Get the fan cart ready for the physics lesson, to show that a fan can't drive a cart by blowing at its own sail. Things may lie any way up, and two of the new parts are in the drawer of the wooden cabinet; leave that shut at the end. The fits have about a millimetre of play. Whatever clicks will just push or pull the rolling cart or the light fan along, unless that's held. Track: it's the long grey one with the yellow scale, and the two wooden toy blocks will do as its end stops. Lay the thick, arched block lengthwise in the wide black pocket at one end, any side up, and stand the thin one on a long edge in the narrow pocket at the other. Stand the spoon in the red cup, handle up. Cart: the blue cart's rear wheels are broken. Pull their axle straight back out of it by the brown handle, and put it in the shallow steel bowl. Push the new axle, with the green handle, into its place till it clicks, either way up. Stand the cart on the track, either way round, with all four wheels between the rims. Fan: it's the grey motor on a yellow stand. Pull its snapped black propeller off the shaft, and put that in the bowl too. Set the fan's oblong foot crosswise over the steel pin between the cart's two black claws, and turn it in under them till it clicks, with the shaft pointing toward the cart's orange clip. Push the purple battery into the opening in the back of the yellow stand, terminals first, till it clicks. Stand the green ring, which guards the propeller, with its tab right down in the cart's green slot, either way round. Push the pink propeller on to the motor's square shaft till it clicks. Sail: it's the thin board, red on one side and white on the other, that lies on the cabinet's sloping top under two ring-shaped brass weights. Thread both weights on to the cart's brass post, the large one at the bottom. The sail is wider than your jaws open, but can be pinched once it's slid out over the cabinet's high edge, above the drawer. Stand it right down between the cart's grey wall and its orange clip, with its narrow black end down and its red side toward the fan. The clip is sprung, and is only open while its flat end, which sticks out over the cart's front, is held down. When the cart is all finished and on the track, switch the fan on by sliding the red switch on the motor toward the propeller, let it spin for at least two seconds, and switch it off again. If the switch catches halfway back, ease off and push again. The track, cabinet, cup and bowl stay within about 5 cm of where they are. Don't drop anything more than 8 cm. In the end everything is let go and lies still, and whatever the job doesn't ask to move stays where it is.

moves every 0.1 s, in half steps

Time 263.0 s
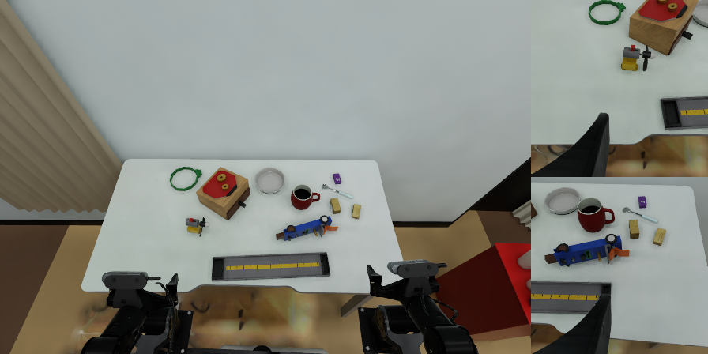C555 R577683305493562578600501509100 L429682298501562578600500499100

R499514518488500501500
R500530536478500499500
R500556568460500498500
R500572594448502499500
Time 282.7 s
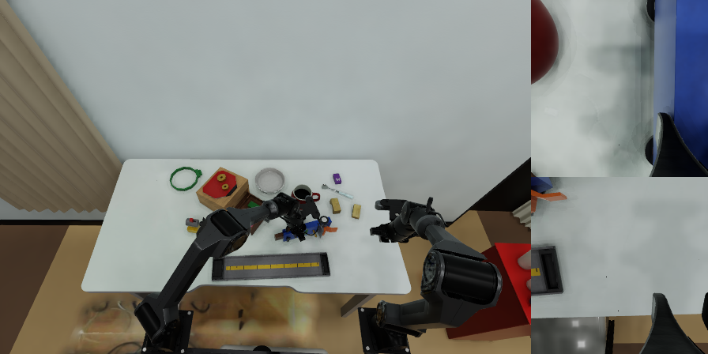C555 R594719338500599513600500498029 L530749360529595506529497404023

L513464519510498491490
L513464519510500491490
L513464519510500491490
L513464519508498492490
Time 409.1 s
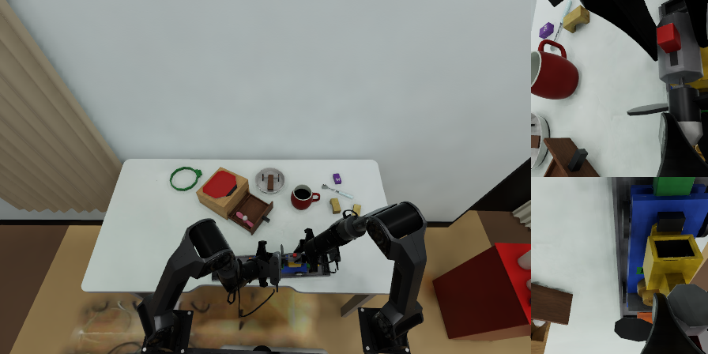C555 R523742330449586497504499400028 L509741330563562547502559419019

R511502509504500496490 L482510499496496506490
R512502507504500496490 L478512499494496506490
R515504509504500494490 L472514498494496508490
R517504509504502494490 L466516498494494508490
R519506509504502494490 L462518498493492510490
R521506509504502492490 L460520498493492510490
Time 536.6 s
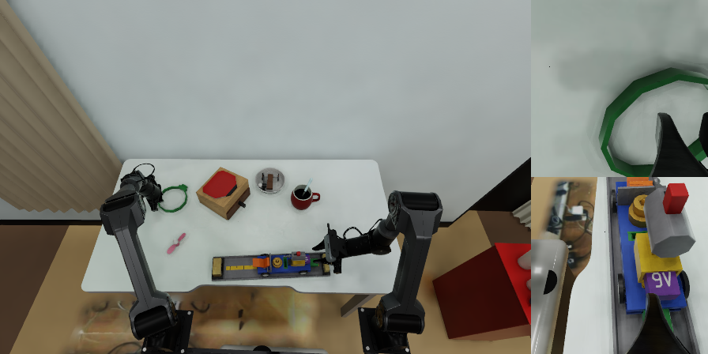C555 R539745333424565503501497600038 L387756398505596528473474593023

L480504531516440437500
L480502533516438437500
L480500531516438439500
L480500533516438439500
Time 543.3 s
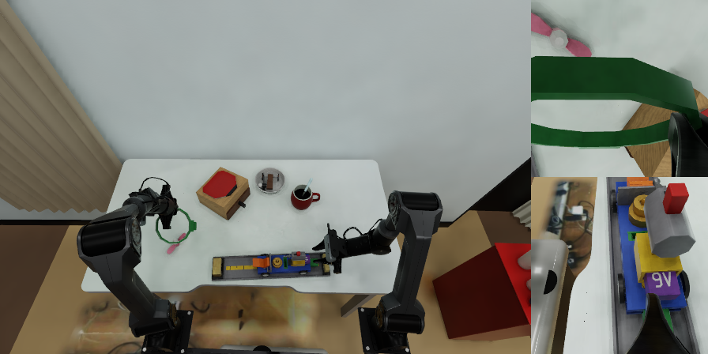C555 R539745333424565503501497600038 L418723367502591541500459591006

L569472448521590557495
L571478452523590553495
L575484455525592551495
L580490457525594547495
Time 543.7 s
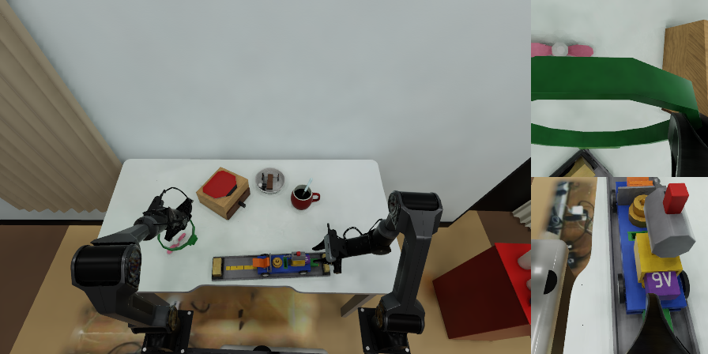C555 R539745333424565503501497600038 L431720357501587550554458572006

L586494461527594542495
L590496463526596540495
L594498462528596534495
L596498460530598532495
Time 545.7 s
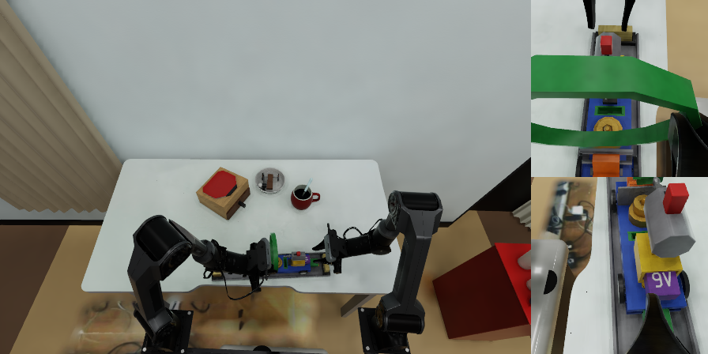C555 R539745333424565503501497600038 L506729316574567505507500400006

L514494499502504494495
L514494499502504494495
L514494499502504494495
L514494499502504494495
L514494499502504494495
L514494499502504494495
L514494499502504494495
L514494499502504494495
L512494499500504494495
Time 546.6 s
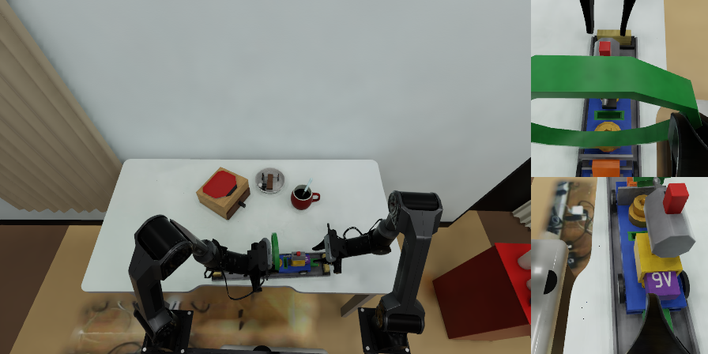C555 R539745333424565503501497600038 L507729316575566505506501400006

L506496500
hold
hold
hold
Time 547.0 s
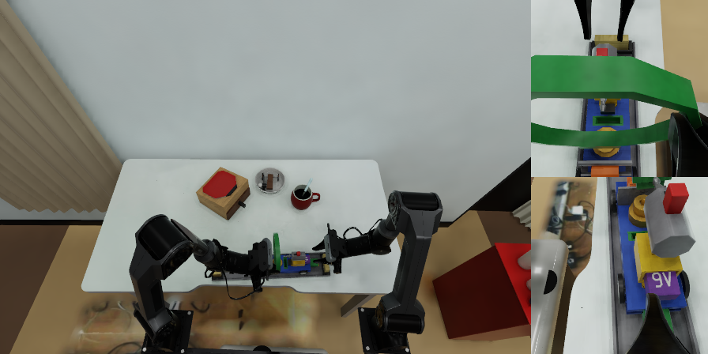C555 R539745333424565503501497600038 L508728315576564504504501400006

hold
L508504504
L518508503500500498495
L524508503
L530508502500502498495
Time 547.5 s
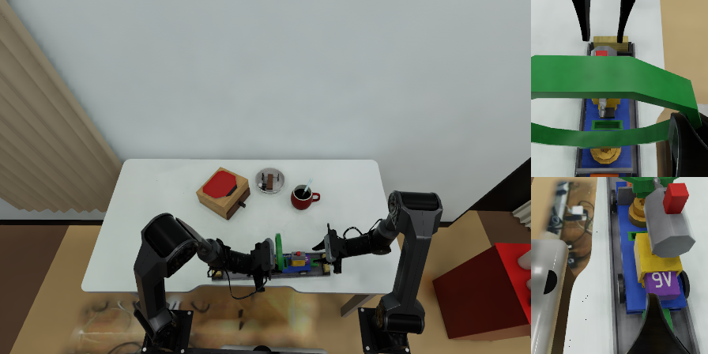C555 R539745333424565503501497600038 L510730316577564503504500400006

L530506502
L530506502
L524510501
L520514501
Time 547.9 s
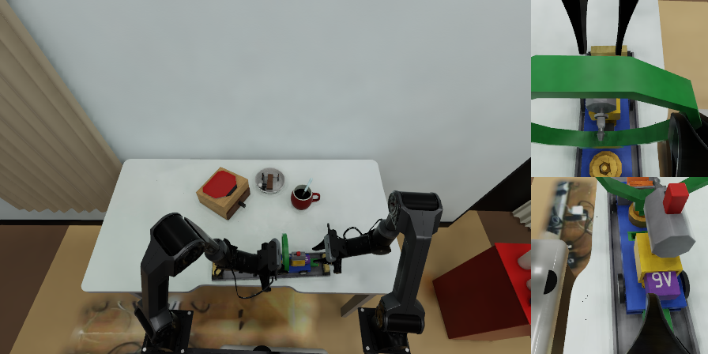C555 R539745333424565503501497600038 L515731316577563502502500400006

L512520501
L508520502
L506518502
L506516502
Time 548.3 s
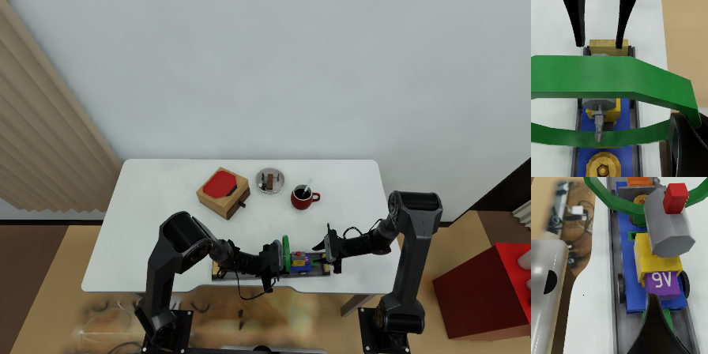C555 R539745333424565503501497600038 L515735316577564502503500400006

L506514500
L504514500
L504510500
L504504502
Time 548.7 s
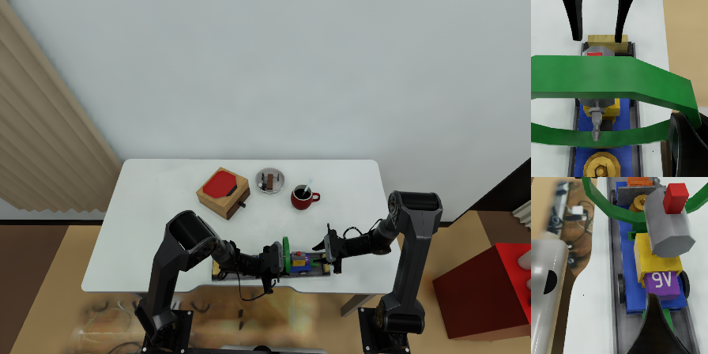C555 R539745333424565503501497600038 L516737316577564502503500400006

L504500502
L504498502
hold
hold
hold
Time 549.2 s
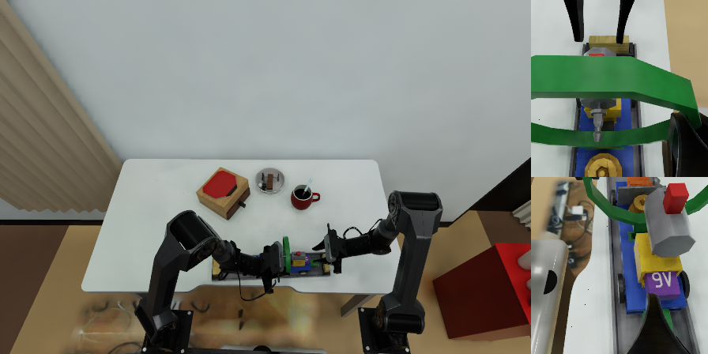C555 R539745333424565503501497600038 L516737316577564502503500400006

hold
hold
hold
L500504500
L500510500
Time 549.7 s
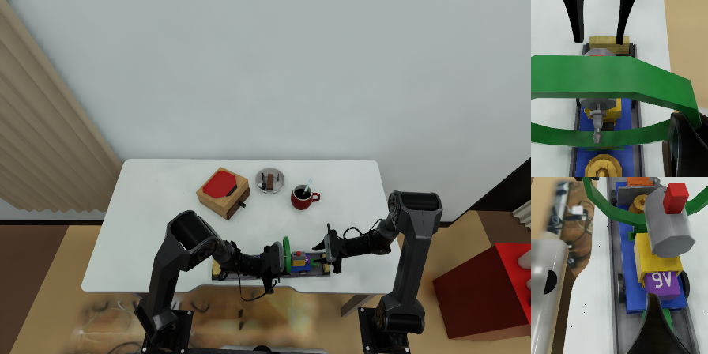C555 R539745333424565503501497600038 L516738316577564503503500400006

L500514500498502498495
L500514500
L500516502
L498518502
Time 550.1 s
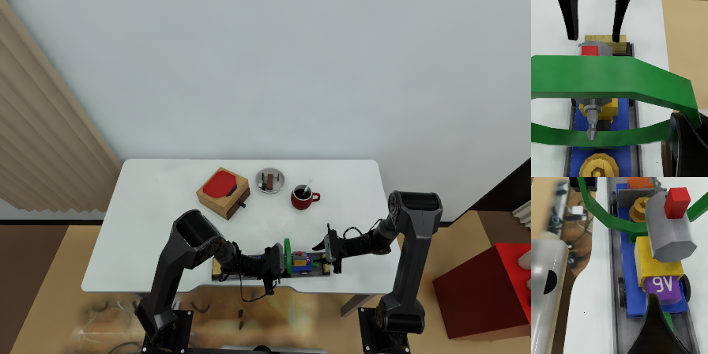C555 R539745333424565503501497600038 L517740315578563501502499400006

L496518504
L496512506
L494506504
L494504504
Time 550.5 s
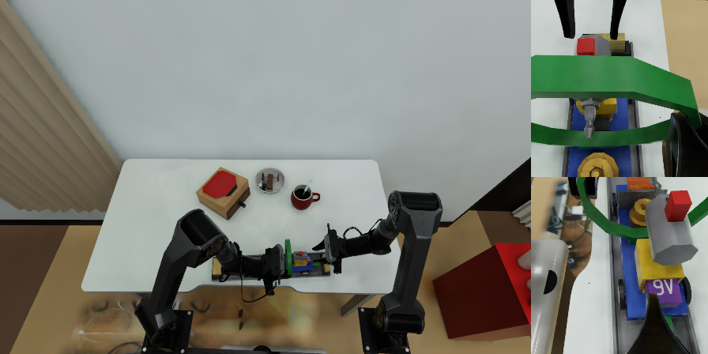C555 R539745333424565503501497600038 L517741315578562500501500400006

L492504504
L492504504
L492504504
L492504504
L492504504
L494504504
L494504502
L494504502
L494504502
L494504502
L494504502
L494504502
L494504502
L494504502
L496504502
L496504502
L496504502
L496504502
L496504502
L496504502
L496504502
L498504502
L496502494500500502514
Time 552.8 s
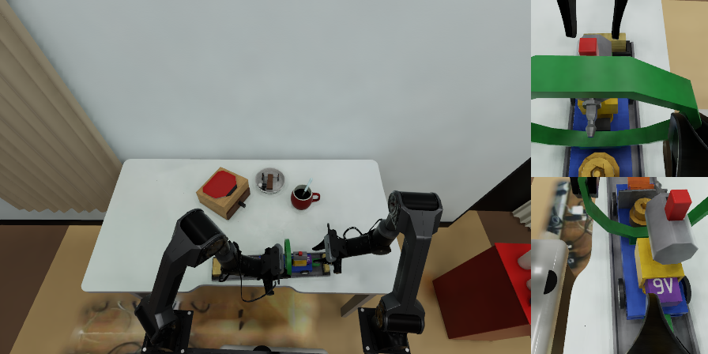C555 R539745333424565503501497600038 L517741316578562501501499400007

L493500486500504502513
L495500484500504502510
L501496482
L497488484500506498500
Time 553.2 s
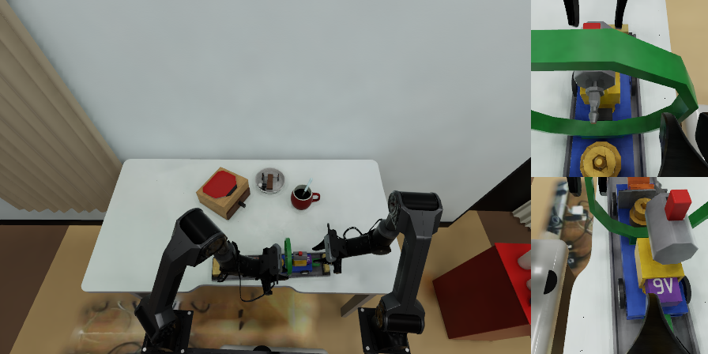C555 R539745333424565503501497600038 L515742316577564501502499400018

L491482487500506498500
L475468487502502496500
L461458488
L444464495502484496500
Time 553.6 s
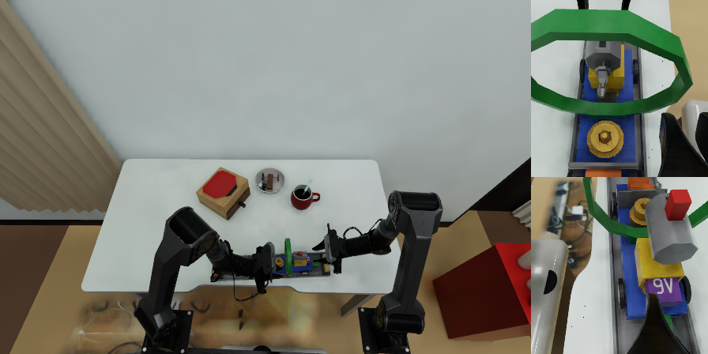C555 R539745333424565503501497600038 L510740317576565503505499400018

L436474506504468494500
L425488519498454498521
L418498533492446502521
L412502539490440507510
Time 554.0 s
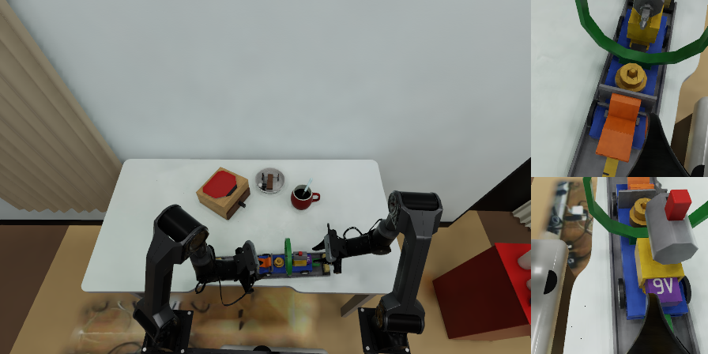C555 R539745333424565503501497600038 L494740320570568522532497405038

L412506537489436509500
L410508537490430509500
L408508540492428508500
L408508542494426508500
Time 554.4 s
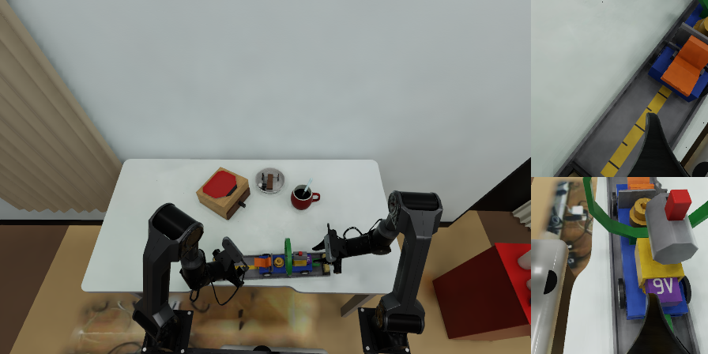C555 R539745333424565503501497600038 L476743327550576541567495426038

L406510542497426510500
L404512542501424510500
L402516540503424512500
L400516538507422514500
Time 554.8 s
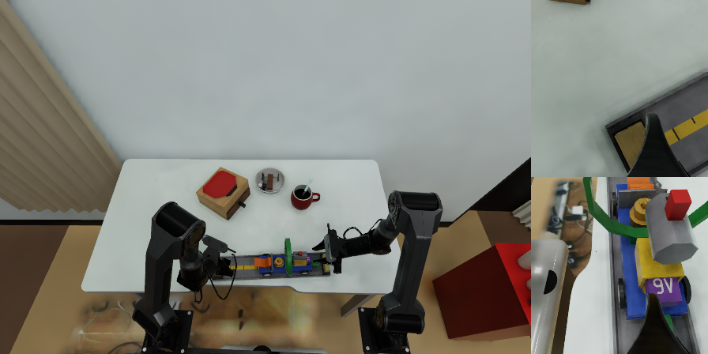C555 R539745333424565503501497600038 L458747333521580556593502463038

L402514540511422513500
L404512544515422513500
L411512547521422513500
L409512548525418511500
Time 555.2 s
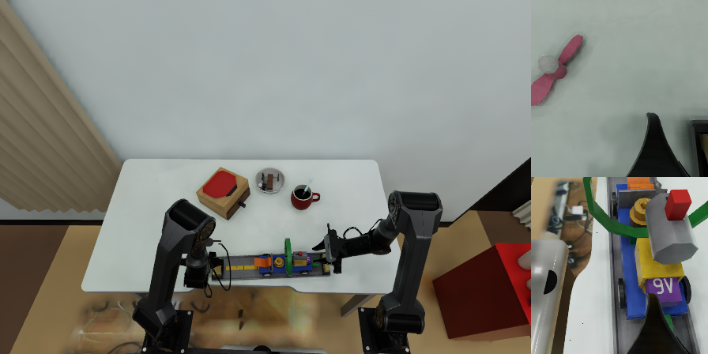C555 R539745333424565503501497600038 L440751339484578561599513509038

L407510548527416510500
L407510548531414508500
L408510544532414506500
L422508537534420504500
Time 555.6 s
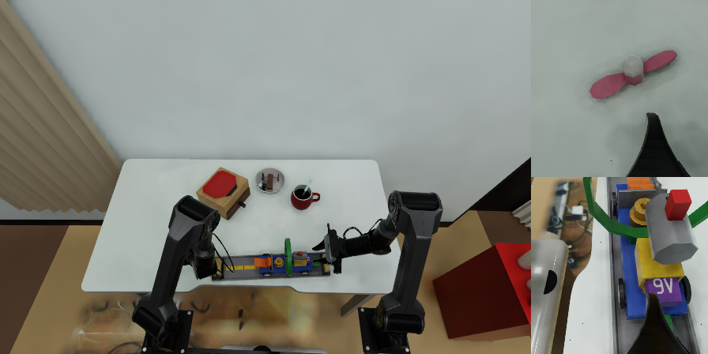C555 R539745333424565503501497600038 L423754345450568554581513558038

L436504532536428504500
L457498525532442502500
L473496520530450502500
L489494515520472503500
